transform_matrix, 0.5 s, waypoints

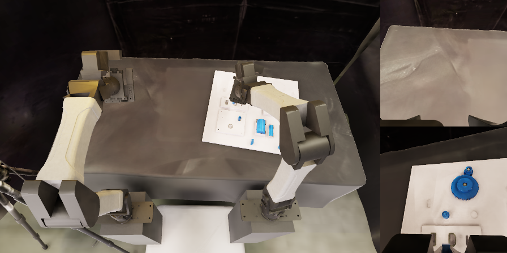R 423 -169 61, 67 -3 -75, -21 -97 -15, 9. L 333 248 212, 72 0 -69, 0 -100 0, 73. Camera -145 14 821, 51 0 -86, -1 -100 -1
right matrix: 0.717 -0.205 0.666 0.423 -0.251 -0.968 -0.028 -0.169 0.650 -0.147 -0.745 0.061; gripper: 0.009
left matrix: 0.693 0.003 0.721 0.333 0.004 -1.000 0.001 0.248 0.721 0.002 -0.693 0.212; gripper: 0.073

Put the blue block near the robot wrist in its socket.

right matrix: 0.721 -0.204 0.662 0.432 -0.248 -0.968 -0.028 -0.179 0.647 -0.143 -0.749 0.049; gripper: 0.000
left matrix: 0.694 0.003 0.720 0.333 0.004 -1.000 0.001 0.248 0.720 0.002 -0.694 0.212
